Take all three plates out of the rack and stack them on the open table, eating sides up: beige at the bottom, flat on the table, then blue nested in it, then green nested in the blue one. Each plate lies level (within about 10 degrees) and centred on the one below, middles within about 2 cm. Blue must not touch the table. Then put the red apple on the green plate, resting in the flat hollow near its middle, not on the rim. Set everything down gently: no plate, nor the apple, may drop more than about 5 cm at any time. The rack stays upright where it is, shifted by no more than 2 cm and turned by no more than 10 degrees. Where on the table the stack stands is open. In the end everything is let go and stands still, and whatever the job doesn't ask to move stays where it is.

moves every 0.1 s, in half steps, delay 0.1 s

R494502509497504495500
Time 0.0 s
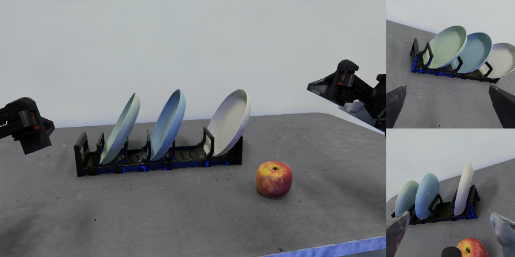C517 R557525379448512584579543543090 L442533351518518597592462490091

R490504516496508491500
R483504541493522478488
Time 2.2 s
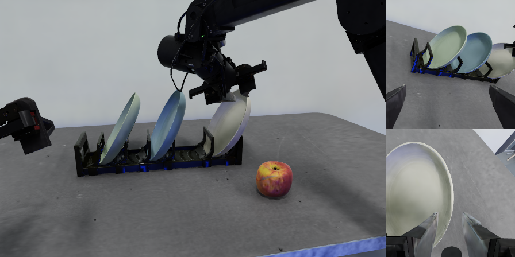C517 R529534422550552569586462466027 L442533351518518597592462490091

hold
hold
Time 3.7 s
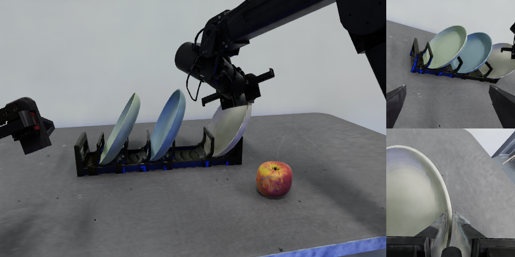C517 R536539432552549569584459466007 L442533351518518597592462490091

hold
hold
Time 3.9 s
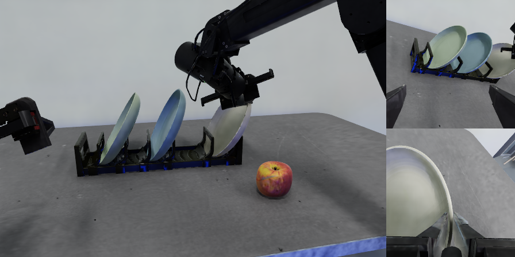C517 R535539432552550570585459466005 L442533351518518597592462490091

hold
R502488500
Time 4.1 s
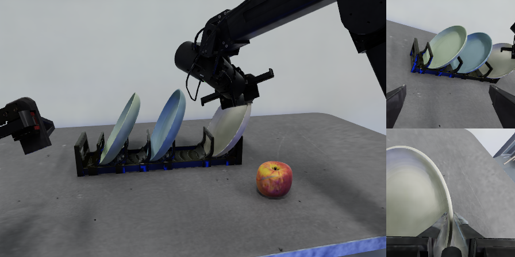C517 R535539432552550570585459466005 L442533351518518597592462490091

R504478501
R512452501
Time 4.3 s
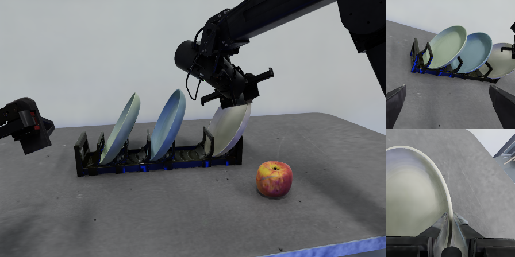C517 R535538432552550569585459467005 L442533351518518597592462490091

R518430500
R525414489
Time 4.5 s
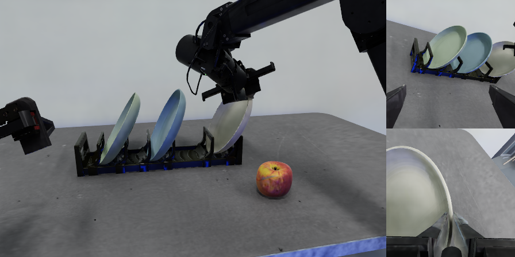C517 R537534432552550569585458467005 L442533351518518597592462490091

R526414475
R522432464497496503496 L506500510
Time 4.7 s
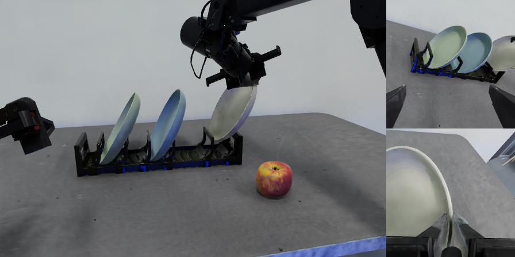C517 R539526431552550569585459466005 L442533351518518597592462490091

R519446459494494507496 L511498517498498498500
R515472444490488516496 L521494542495496497493
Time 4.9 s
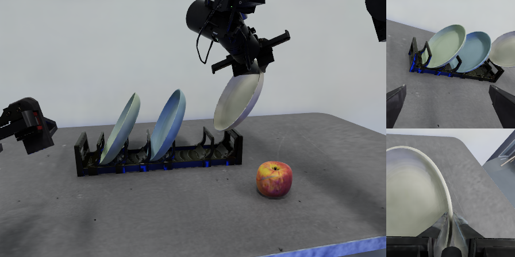C517 R542519428551551569585460467005 L444534352519519596592462490091

R511492431485484523496 L532492560493494494493
R496510415480476534497 L541482581495490493488
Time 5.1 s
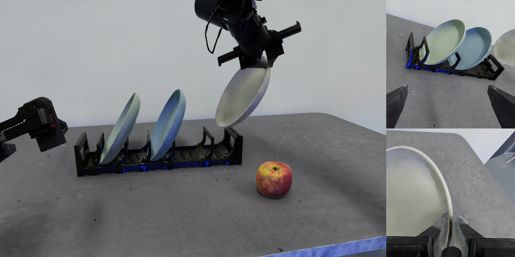C517 R544517422546556569588463472005 L447535356519524595592461491086

R488524407478472542496 L547476592496488491491
R470544405475470546497 L551472600496488489488
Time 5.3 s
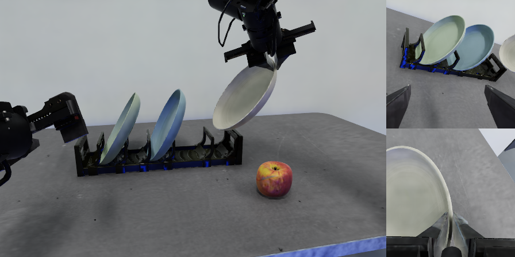C517 R545518413535565568594470481005 L452535364518528594591459495079

R457554410477472546497 L553474600496488489492
R442568419478472544497 L555478601494490488488
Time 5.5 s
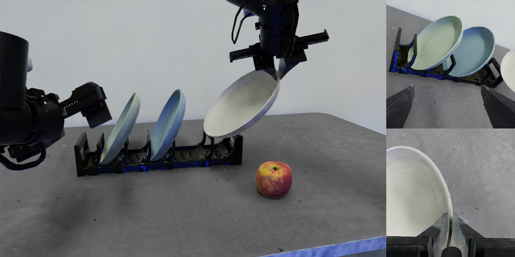C517 R543523404520574564598482491005 L457534373516530594590457499071

R434572428480474545497 L556484599492490488491
R427574441483478541497 L556484597492490488488
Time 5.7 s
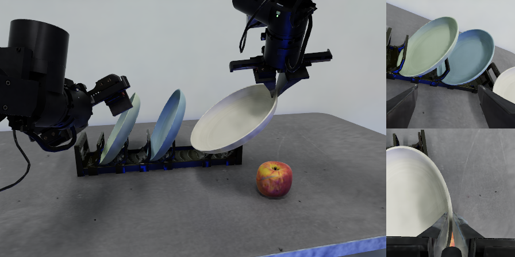C517 R539530395505581559600493501005 L463533383514533593589454503064

R424574448483480539497 L556490597490492490491
R420576453485482538497 L556494597488492489488
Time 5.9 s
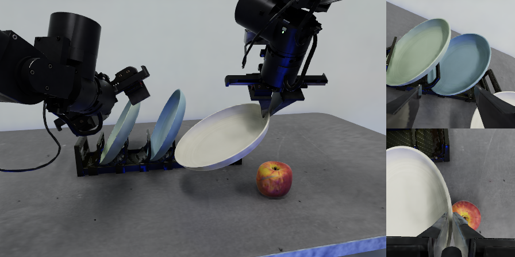C517 R533539389493585553600504508005 L469531393513535593587451506056

R418574455485482538497 L557498595486492491492
R415572456485482538497 L559502593486492491488
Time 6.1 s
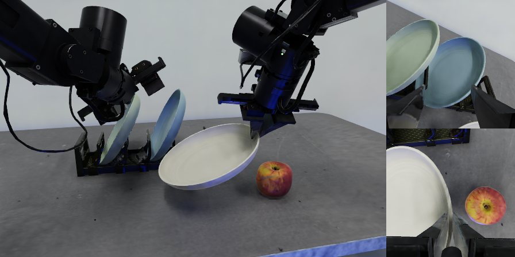C517 R528548384482586547598513513005 L474530402512538592585448510048

R415572456485482538497 L557504593485492493491
R419566457488482536497 L553506586485492493489
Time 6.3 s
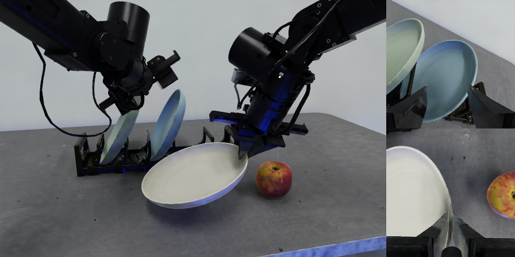C517 R521556380472587541596523517005 L481529412512541591583446513041

R424558463488484536497 L548508578485492493493
R433544471491486531497 L539510564487494495492
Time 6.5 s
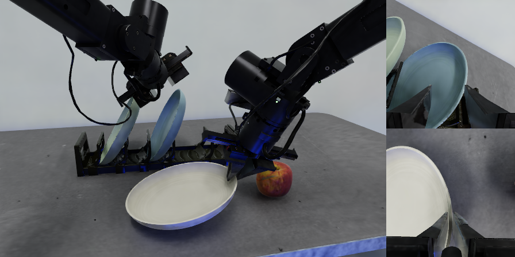C517 R516564375463586535593531521005 L486528421511544589581444517034

R442532475492488527497 L531514552488494497495
R456516484495492521497 L519516533490496500500
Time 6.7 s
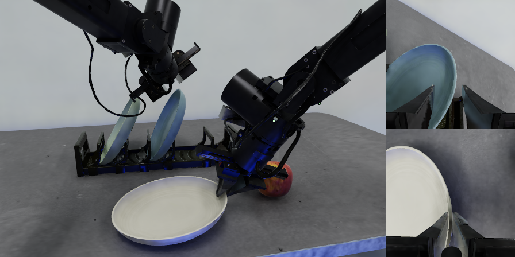C517 R511570372456585530590538523005 L490528427511546588580443520029

R466506488496494518497 L512516521494498501500
R477498493497496512497 L506514512
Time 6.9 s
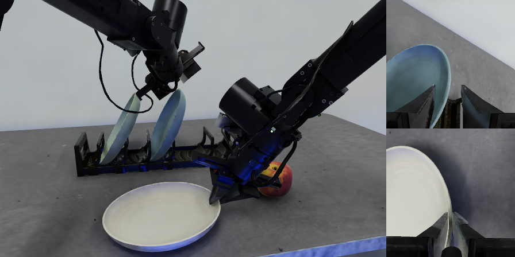C517 R509572371452583528587543524005 L491528430510548587579443522028

R484492497500498508497 L503512505
R488492497501498506497 L502512502
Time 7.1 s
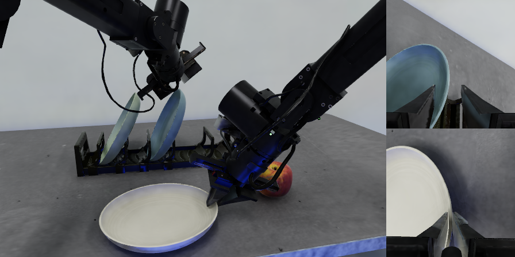C517 R508572371451582528587544524005 L492528430510548587579443522028

R488492497501498506497 L502512502
R488492499501498506497 L502512502
R490492500501498506497 L502512502
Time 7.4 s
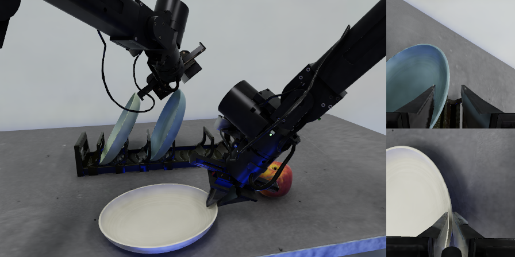C517 R508572371450582528586544524005 L492528430510548587579443523028

R492492498 L500510502
R495496497 L500504502
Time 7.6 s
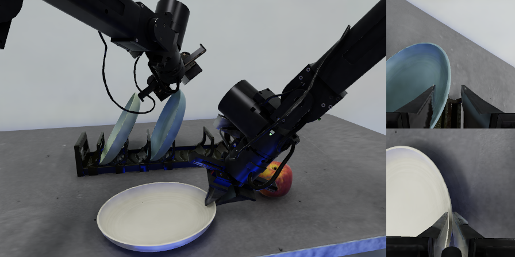C517 R507572371449582528586545524005 L492529430510549587579444523028

R496496499
hold
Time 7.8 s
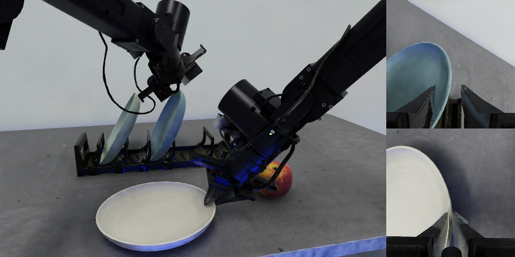C517 R507572370449581528585546524005 L492530430510549587579444523028

hold
hold
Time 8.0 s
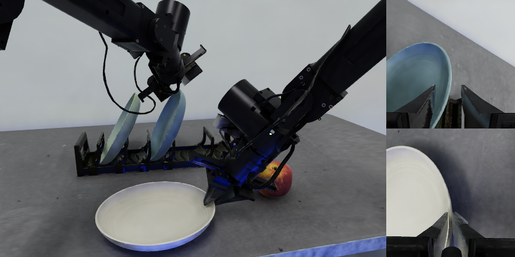C517 R507572370448581527585546525005 L492530431509549587579444523028

R498504500 L499504512
R500510500 L501508525
R500512500500500502497 L501516539
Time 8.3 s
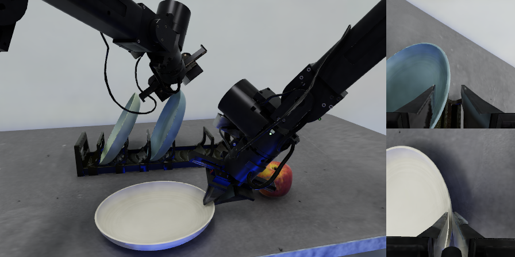C517 R506572370448581528585546525005 L493530432510549587579444523028

R500514500 L502520548
R500504500500500502523 L501518539498500500493
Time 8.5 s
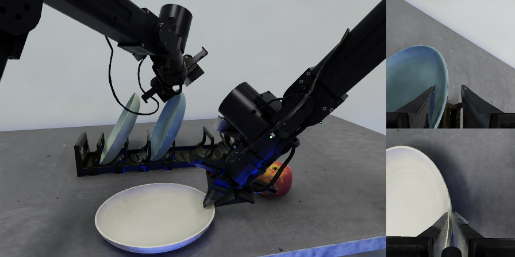C517 R506573370447581527585547525005 L493531436509549587579443523028

R500498500500500500523 L503514525498500500493
R502498500500500500515 L501508513500502500476
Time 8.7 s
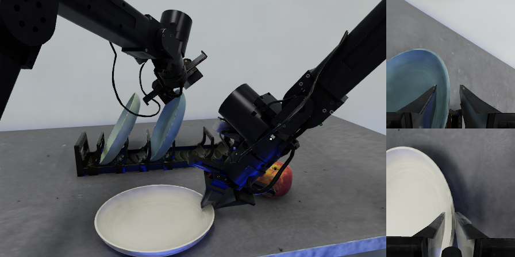C517 R506573370446580527584548525018 L493533440509549587579444524023

R504504501 L501504504500502500479
R512494501 L503500503500502500492
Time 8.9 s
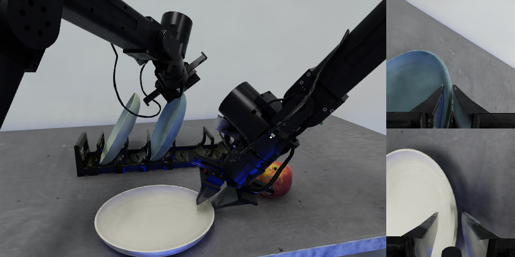C517 R505572370446579527584549525026 L493534441509549586579444524007

R518486502
R531468507
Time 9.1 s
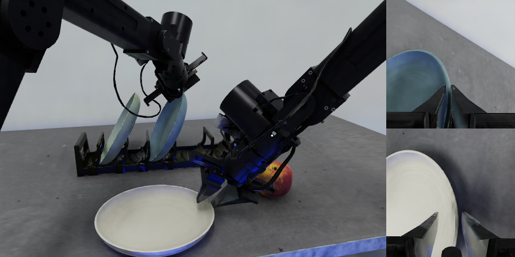C517 R506571371445579528583549525026 L493534441509550586579444524006

R543456510
R561458514 L502488502
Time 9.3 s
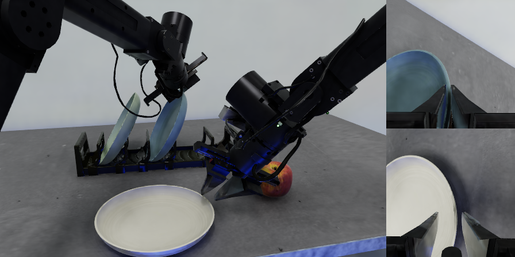C517 R508566372445579528583550524026 L493534441509550586579444524006

R575472515497498493500 L506476501
R596478521497498493500 L510448500
